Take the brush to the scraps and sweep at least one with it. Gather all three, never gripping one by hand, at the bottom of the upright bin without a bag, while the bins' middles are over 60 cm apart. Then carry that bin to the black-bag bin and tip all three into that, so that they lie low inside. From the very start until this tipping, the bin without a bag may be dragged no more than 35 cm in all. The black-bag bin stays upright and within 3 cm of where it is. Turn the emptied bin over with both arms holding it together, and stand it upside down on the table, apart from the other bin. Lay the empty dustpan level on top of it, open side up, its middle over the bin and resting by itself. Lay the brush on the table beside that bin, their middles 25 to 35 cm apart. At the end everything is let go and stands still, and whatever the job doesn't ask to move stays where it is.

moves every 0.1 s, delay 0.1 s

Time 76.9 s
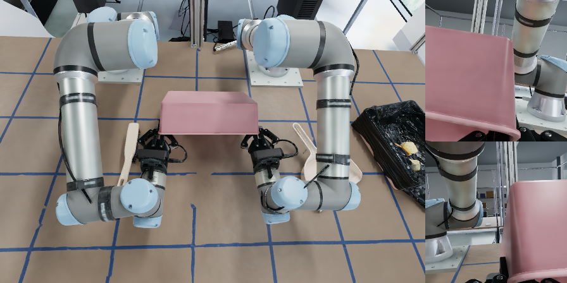C560 R465665362502492600600506498005 L545664365487491599598485511004

R500502501 L501504500
L501502500
hold
hold
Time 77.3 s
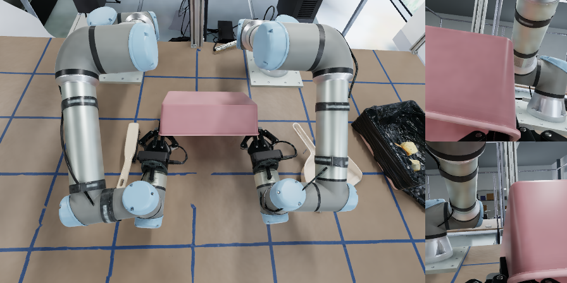C560 R466666363502490599600506499005 L545666365487489599598484511004

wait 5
R499500500500500500527 L500499500500500500528
R499499500500500500527 L500499500500500500528
R499502497499500500527 L500502497499500500528
R499505494498500500527 L500504494497500500528
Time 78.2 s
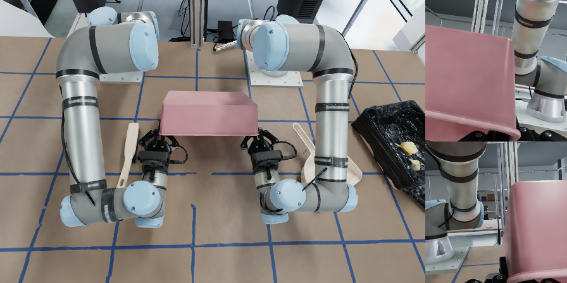C560 R465665363501490599600506499010 L546666365487489599598484511010

R501516484493501500517 L499515485493500500517
R501527476489501500500 L499525477489500500500
R501537470486501500500 L500535471486500500500
R501544467483501500500 L500542468484500500500
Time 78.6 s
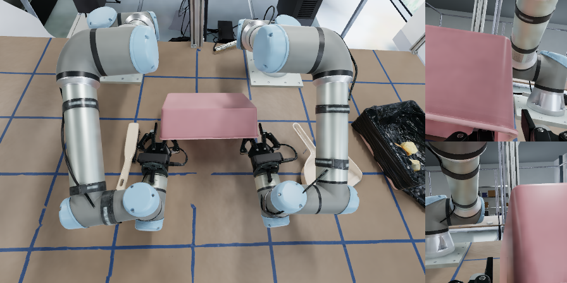C560 R465668360501494600600506499032 L546669362487493599598485511032

R502548467482501500500 L500546467482500500500
R502550467481501499500 L500548468481500500500
R502552468479501499500 L499550469479500500500
R501553470477501499500 L499551470478500500500
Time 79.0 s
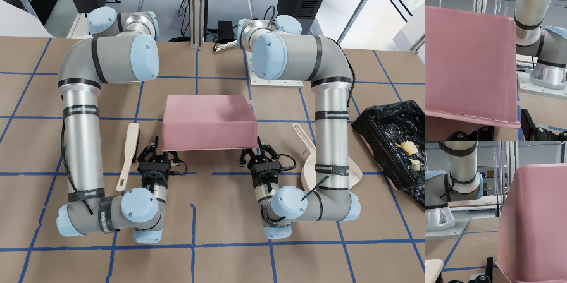C560 R466677354501506600600505498032 L546678356488505599598486513032

R501549473475501499500 L499547473476500499500
R501545475474501500500 L499543476474500499500
R501533475478501500500 L499532476478500499500
R501523473482501500500 L499522474482500500500
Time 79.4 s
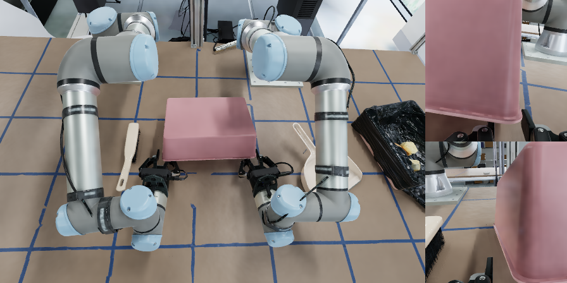C560 R466691346502527596600504497032 L546692348488526596598488516032

R501514471488501500500 L499512472488500500500
R501507469493501500500 L499506470493500500500
R501504467496501500500 L499502469496500500500
R501503468 L499501469
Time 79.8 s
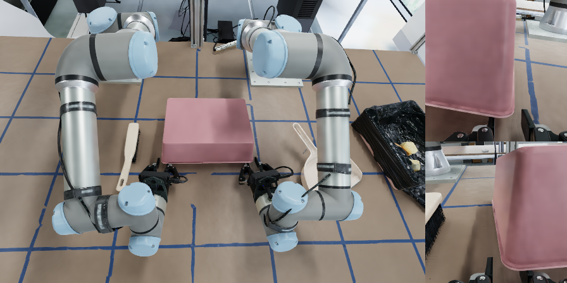C560 R466695340502538593600504497032 L546696342488537592598490517032

R501502472 L499500473
R501501476 L499499477
R501501483 L499499484
R501501489 L499499490
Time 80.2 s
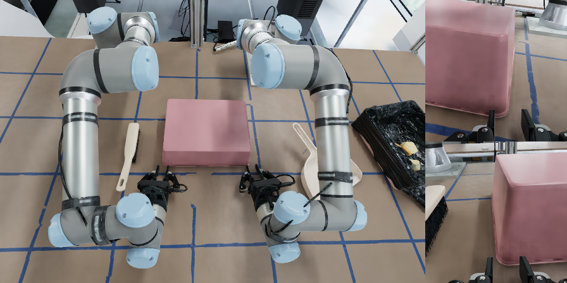C560 R466696333502539592600504496032 L547696335488538592598490517032

R501501493 L499499494
R500501496 L499499497
R500501497 L499499498
R500501498
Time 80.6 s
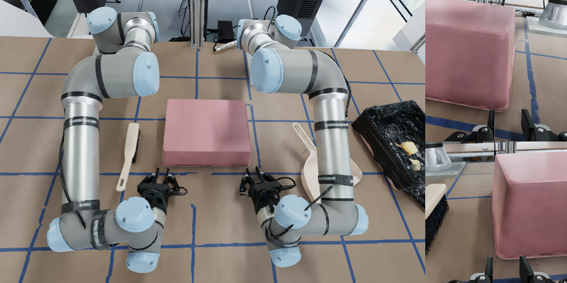C560 R466696331502539592600504496032 L547696333488538592598490517032

hold
hold
hold
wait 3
R500487500 L500487500500500500533
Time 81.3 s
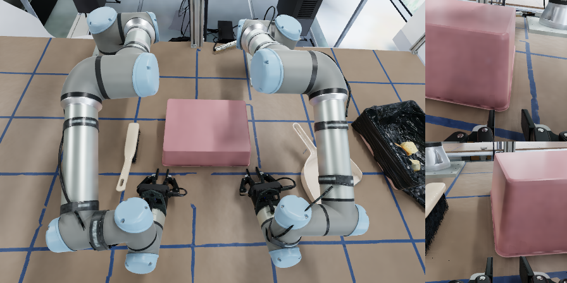C560 R466696331503539592600504496032 L546696333488538592598490517032

R500473499 L500473500500500500533
R499448498499499500500 L501447499499500500533
R498425496 L501423498498500500533
R488412498490498500500 L513412503489498497520
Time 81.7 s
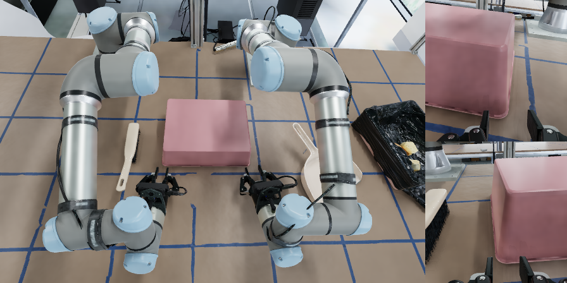C560 R466691331503539592600504496032 L546691333488538592598490517053

R478405500483498500500 L525407509481496494500
R462408503471497499500 L544423519467493490500
R448413505462496499500 L560440527457491487500
R438417508455495499500 L570460534449490484500
